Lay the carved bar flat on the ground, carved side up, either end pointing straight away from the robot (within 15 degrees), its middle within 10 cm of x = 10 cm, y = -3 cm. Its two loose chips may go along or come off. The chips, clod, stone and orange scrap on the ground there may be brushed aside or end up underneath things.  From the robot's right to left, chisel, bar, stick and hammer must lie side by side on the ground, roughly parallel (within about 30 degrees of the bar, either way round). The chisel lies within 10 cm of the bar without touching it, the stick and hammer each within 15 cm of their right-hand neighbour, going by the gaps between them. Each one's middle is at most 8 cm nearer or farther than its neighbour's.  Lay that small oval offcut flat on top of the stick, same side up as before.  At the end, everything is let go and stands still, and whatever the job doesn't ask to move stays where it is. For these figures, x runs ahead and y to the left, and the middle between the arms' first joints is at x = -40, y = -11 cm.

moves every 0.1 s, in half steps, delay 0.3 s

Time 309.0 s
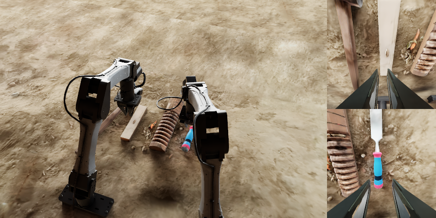C546 R539729446507598518594500466047 L466731467497600491595500469021

R558496439497494499500 L423452464506512500500
R544498454497492499500 L444458466506512500500
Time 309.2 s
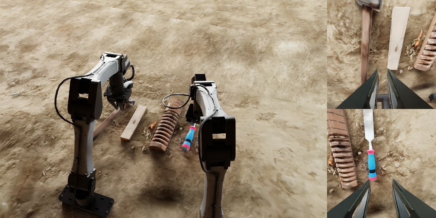C546 R546722439507598520593501465047 L456724467499600496596500472021

R528502476500494500500 L472460473506510498500
R518506492 L489462478506508500500
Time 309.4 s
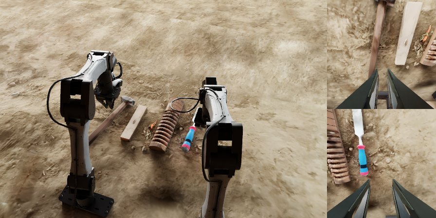C546 R552720433507598520593500464047 L448721466499600497596500472021

R511510501 L501466483506506500500
R509510501 L503466484508506499500
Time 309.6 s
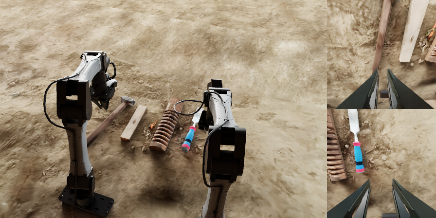C546 R555719428507598520594500465047 L442720464499600496596500471021

R509510501 L503466484508504499500
R511510501 L503466484508504499500
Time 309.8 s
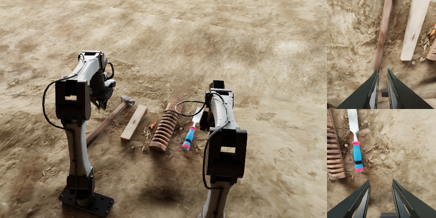C546 R556718428507598521594501466047 L441720464499600496595500469021

R508510499 L504470486506502500500
R504510499 L503480491
